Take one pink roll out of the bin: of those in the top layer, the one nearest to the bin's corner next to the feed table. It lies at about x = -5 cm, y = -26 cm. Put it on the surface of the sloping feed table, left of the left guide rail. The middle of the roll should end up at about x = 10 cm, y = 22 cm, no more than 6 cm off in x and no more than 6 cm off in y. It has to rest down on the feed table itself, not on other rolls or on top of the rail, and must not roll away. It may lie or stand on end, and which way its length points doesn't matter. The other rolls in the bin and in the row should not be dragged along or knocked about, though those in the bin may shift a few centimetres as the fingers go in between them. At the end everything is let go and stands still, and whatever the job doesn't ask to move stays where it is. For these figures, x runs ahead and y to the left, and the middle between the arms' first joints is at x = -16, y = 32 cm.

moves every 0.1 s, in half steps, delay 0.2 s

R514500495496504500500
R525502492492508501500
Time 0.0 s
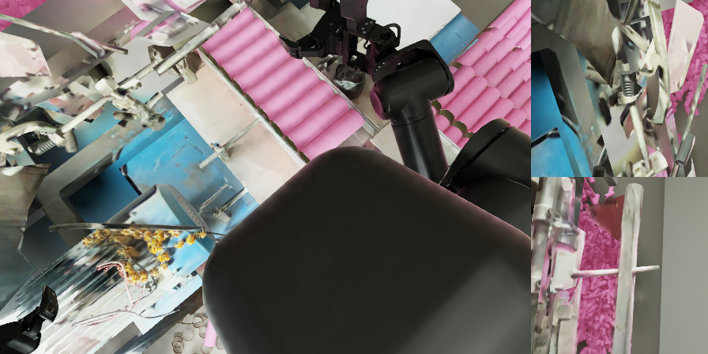C580 R516658371421525556559502581108e591657260 L388662232478557579596498528107e476656170

R545504486486514499495e532490479
R559504481480518500495e540486474
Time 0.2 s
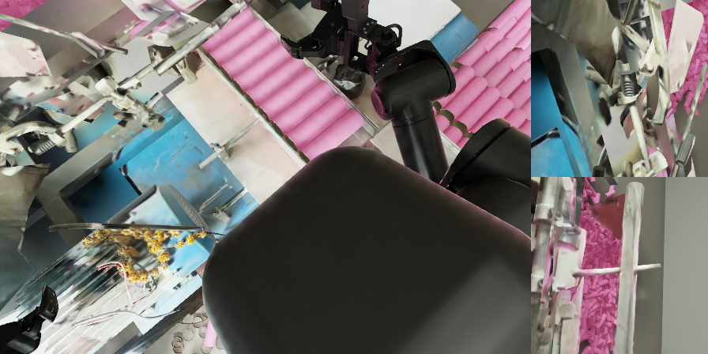C580 R518658370423527557560504580108e592657259 L388662232478557579596498528107e476656170

R570504476480520498493
R570504476480522500495
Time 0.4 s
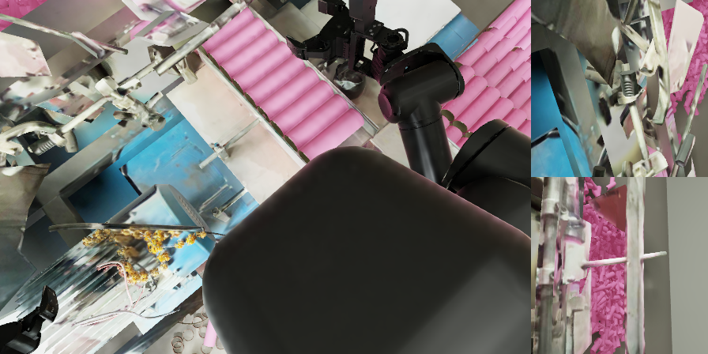C580 R522659369425530560564509576106e594656257 L388662232478557579596498528107e476656170

R570504476478522500494e518490470
R570502476478522500500e522490478
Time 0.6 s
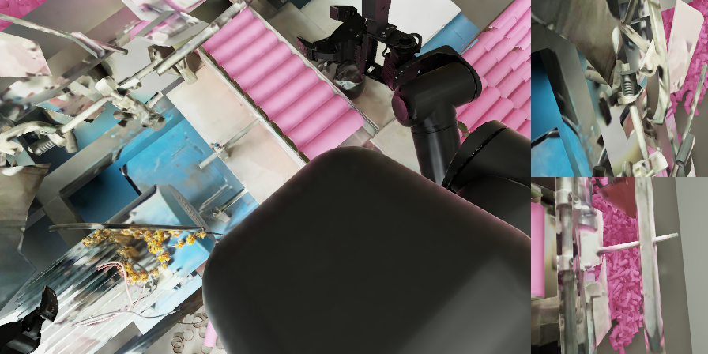C580 R529659366430535562570514570102e596655255 L388662232478557579596498528107e476656170

R574502478480520498494
R572502478478522500500
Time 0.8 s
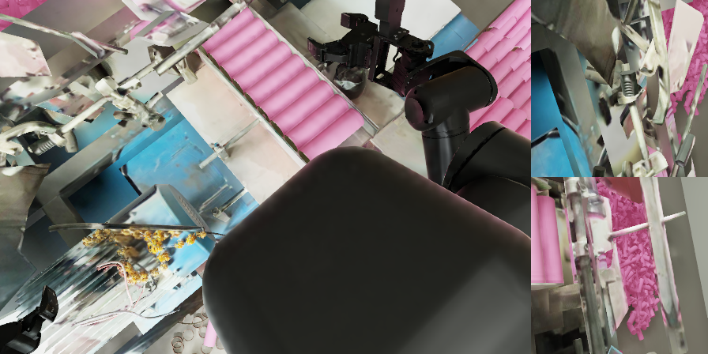C580 R536660364435540565575520563099e597655252 L388662232478557579596498528107e476656170

R573502480478524500494
R569496482480522502500e498500498
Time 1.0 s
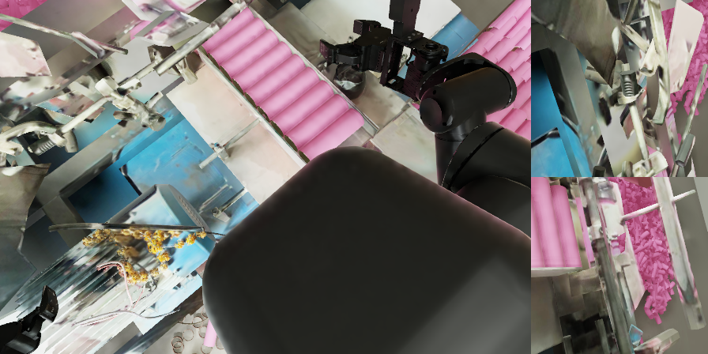C580 R543661361440546565579525556096e597654250 L388662232478557579596498528107e476656170

R571498482480522502494e508498503
R575500482480522500500
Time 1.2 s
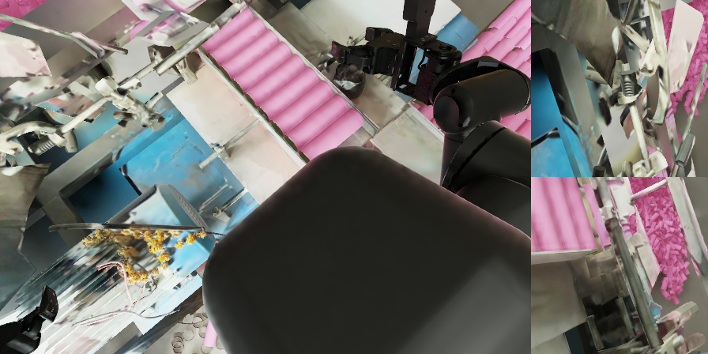C580 R549661359445551566583529547093e595655249 L388662232478557579596498528107e476656170

R575500482480522500494
R573498484480524500500e525494514
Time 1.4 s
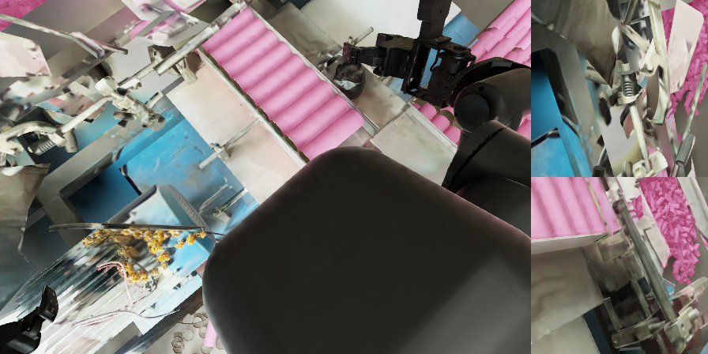C580 R556662356449556565586533539090e596655250 L388662232478557579596498528107e476656170

R575500484480524500494
R580506477476524500500
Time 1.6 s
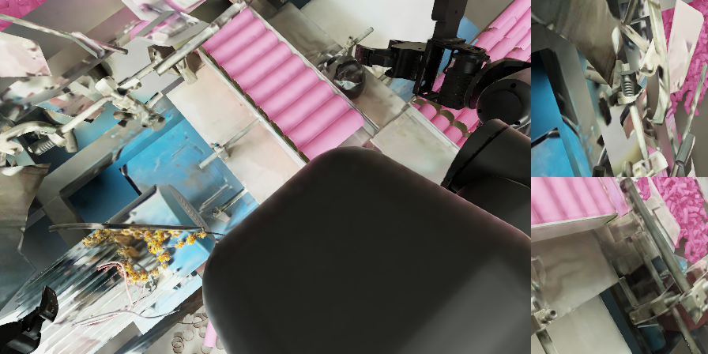C580 R563662354454561565589535530087e596655252 L388662232478557579596498528107e476656170

R582508475476524500494e592452470
R576508477478522500500e610432452
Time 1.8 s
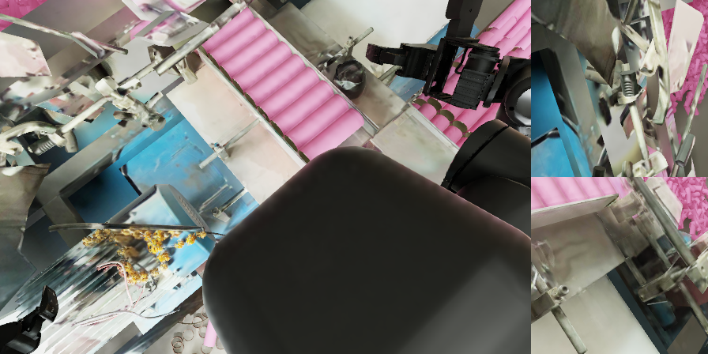C580 R569662352459566563591537520084e600653253 L388662232478557579596498528107e476656170

R573518468474518496494
R571516468474520496500
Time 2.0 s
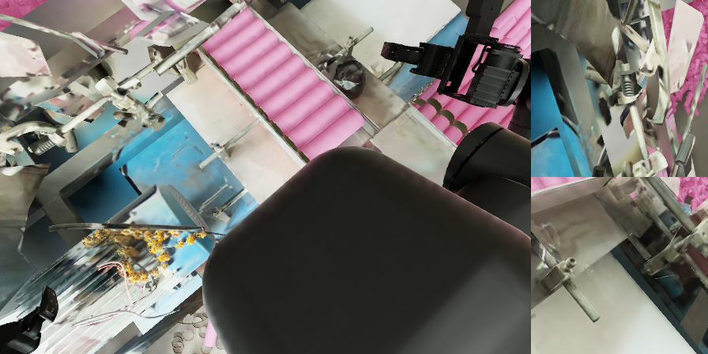C580 R577661351464569562591540509081e608649251 L388662232478557579596498528107e476656170

R574510472476522498494e570432470
R572508474476520498500e564430470
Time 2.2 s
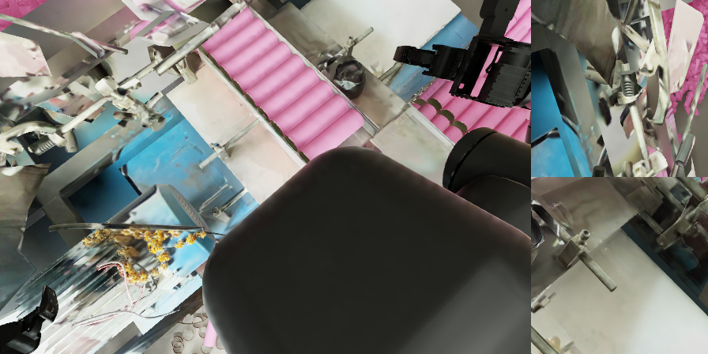C580 R584662347468575558592539499078e617642247 L388662232478557579596498528107e476656170

R574512472476520496494
R572510472476522498500
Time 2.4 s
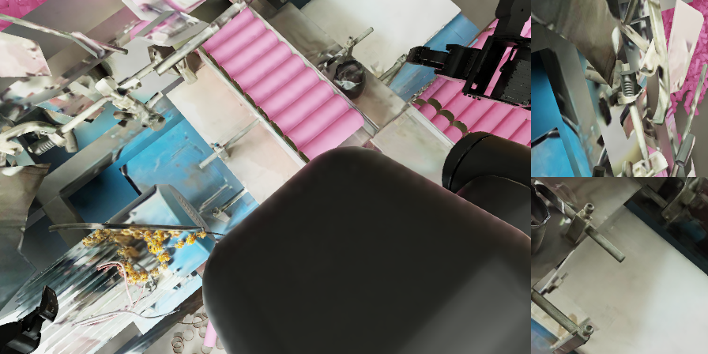C580 R591663345472580554591539489075e623637244 L388662232478557579596498528107e476656170

R572514474476522500495
R570518474476522500500e535444487
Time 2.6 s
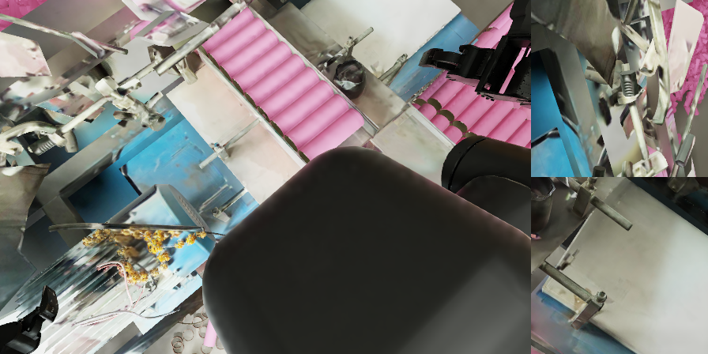C580 R599664342478585547590537476071e629630242 L388662232478557579596498528107e476656170

R568524476476522498494e531448489
R566530474476520498500
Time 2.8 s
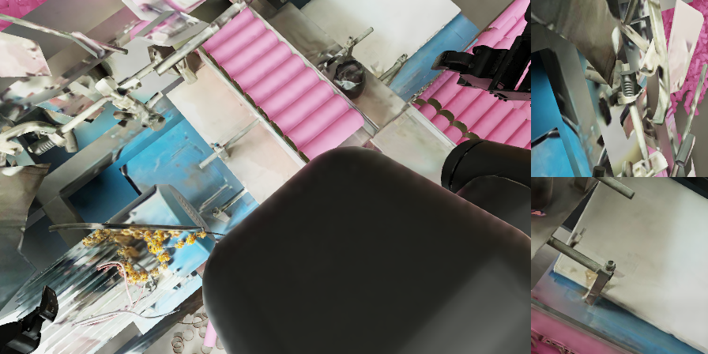C580 R606666339480589542587535466069e632625241 L388662232478557579596498528107e476656170

R560540477478520500495
R554548477478520500500
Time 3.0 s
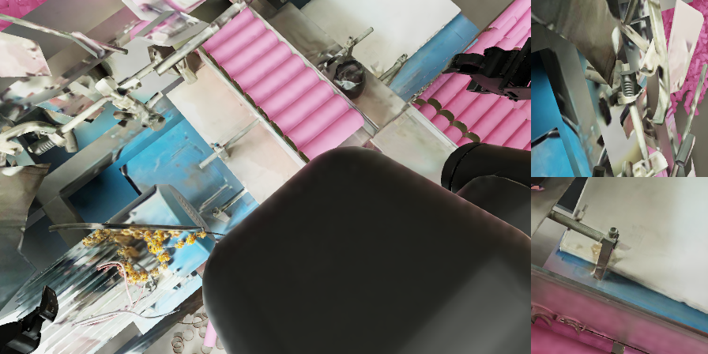C580 R611668338483591537585532459067e634622240 L388662232478557579596498528107e476656170

R542554480480518500500
R537560485482516500500e511486509
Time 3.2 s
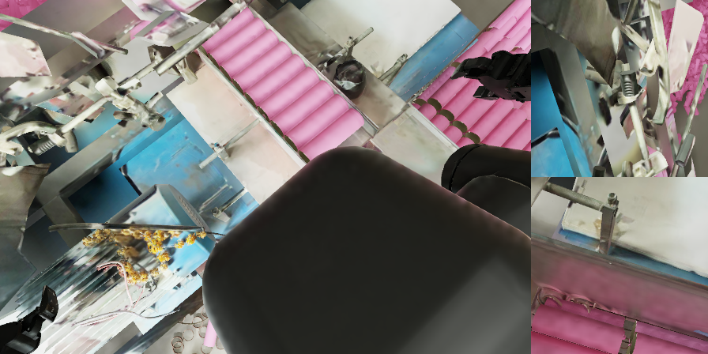C580 R617672335486594531582529451064e635620240 L388662232478557579596498528107e476656170

R527566488486514499500e509492511
R521570488486510499500
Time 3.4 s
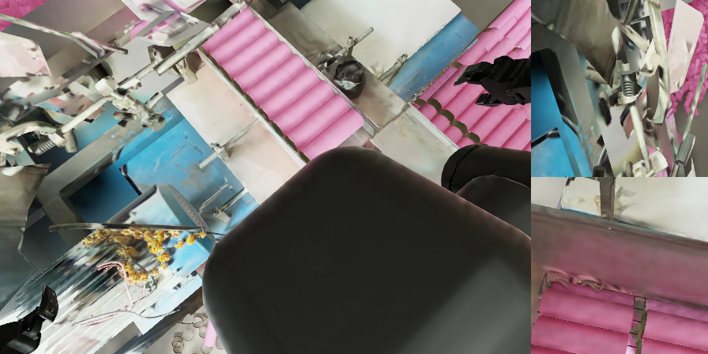C580 R621677334487596526579526444063e636619241 L388662232478557579596498528107e476656170

R511572491488508501500
R506570499492508501500
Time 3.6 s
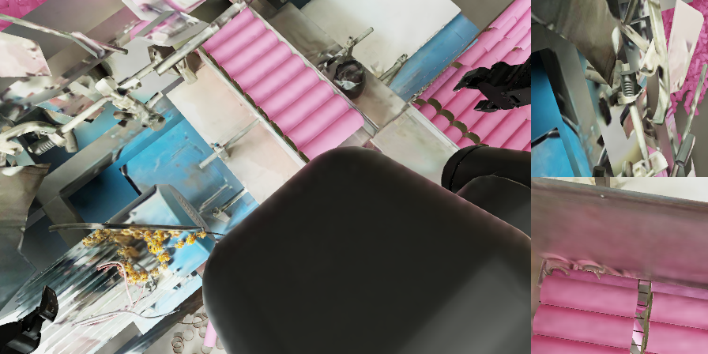C580 R624686332489597520576521438063e636619242 L388662232478557579596498528107e476656170

R498570500494506501500
R492572503494504501500
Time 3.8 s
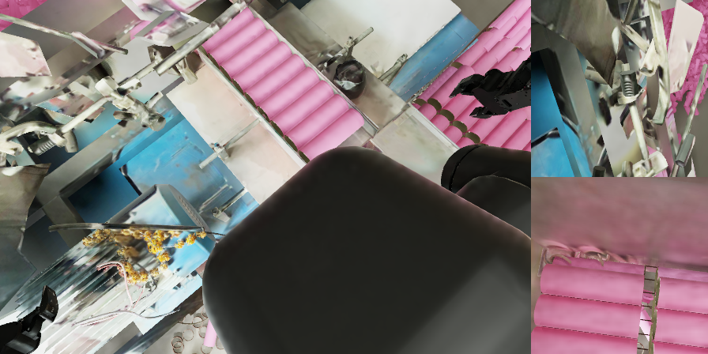C580 R625691332490598518574520436063e636620243 L388662232478557579596498528107e476656170

R492572503496504500500
R492570503496504502500
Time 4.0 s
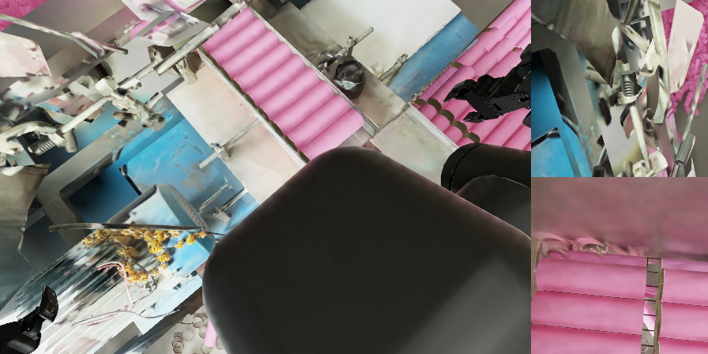C580 R625700332490598516573518434063e634624245 L388662232478557579596498528107e476656170

R492570501496506502500
R492572503494506501500
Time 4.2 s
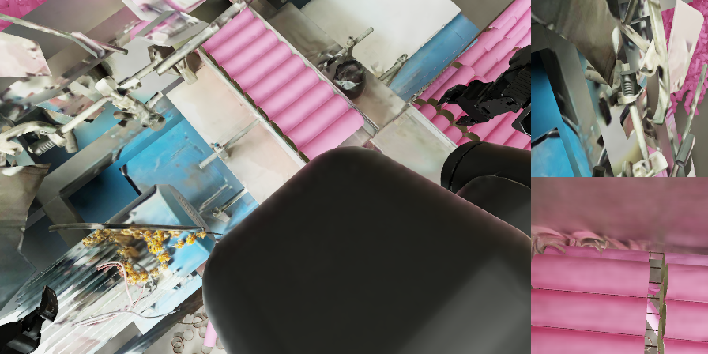C580 R625706332490598515572517433063e633626247 L388662232478557579596498528107e476656170

R490566503496504500500
R492554505496502500500
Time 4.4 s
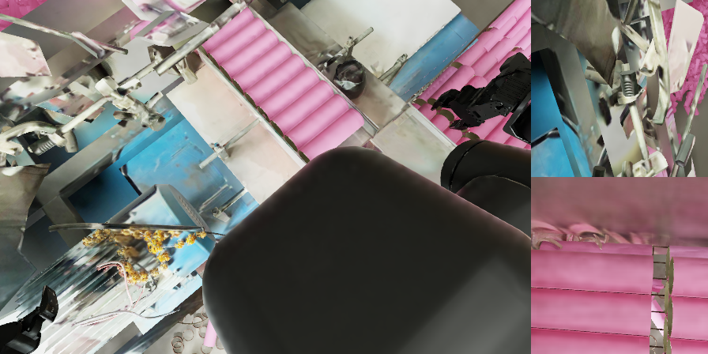C580 R625713332490599514571516431063e632629249 L388662232478557579596498528107e476656170

R494544503
R496524504
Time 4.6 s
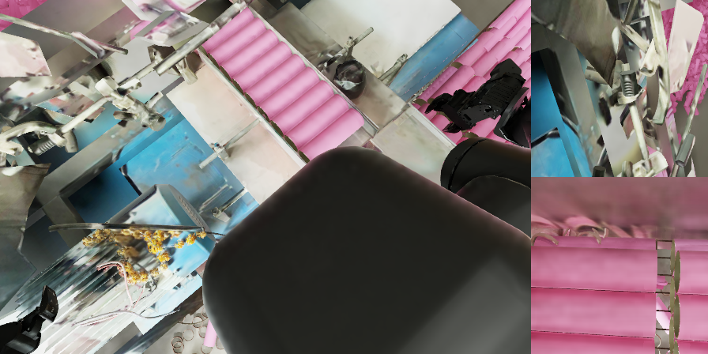C580 R624719332491599512570515430063e631631251 L388662232478557579596498528107e476656170

R496520502500502500500
R498522502
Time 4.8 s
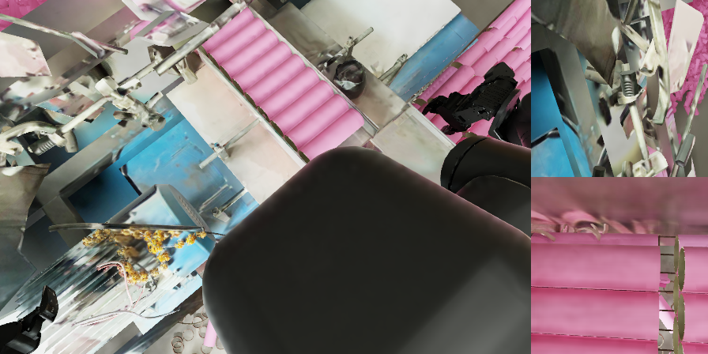C580 R624723332491599511570515430063e630632252 L388662232478557579596498528107e476656170

R496522500498502502500
R498518500
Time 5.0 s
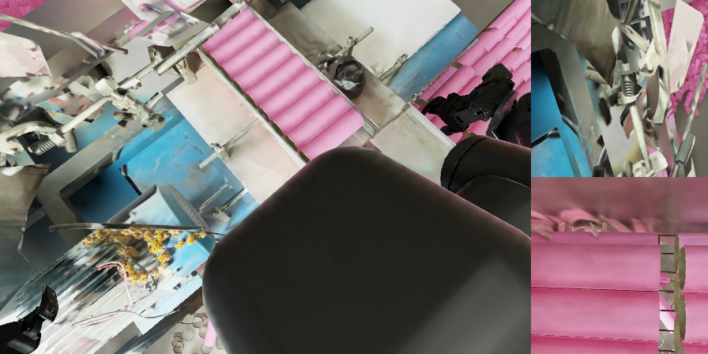C580 R623725332491599512569515429063e629633253 L388662232478557579596498528107e476656170

R498516504
R498516502
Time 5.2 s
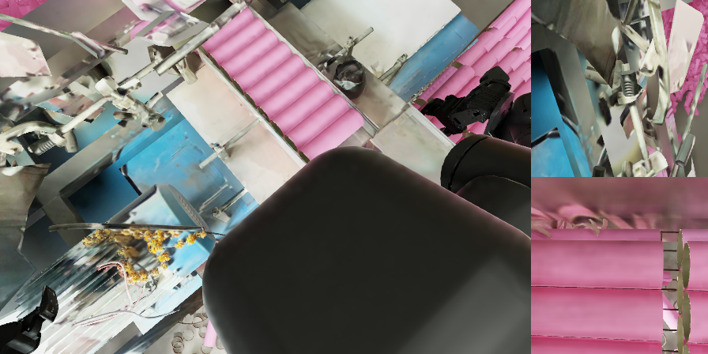C580 R623727332490599511569515429063e629634254 L388662232478557579596498528107e476656170

R498514500498502500500
R498514502
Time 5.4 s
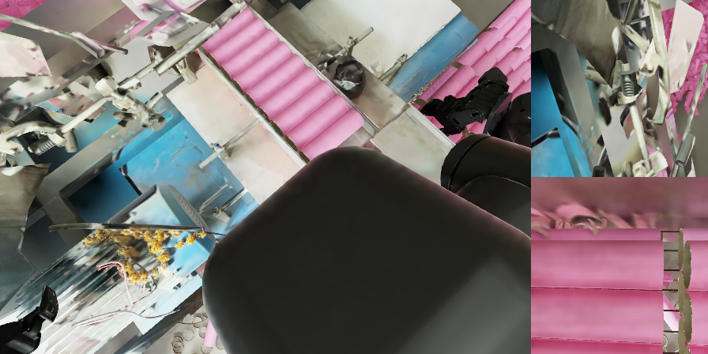C580 R623729332490599511569515429063e629634255 L388662232478557579596498528107e476656170

R498508502
R498502502
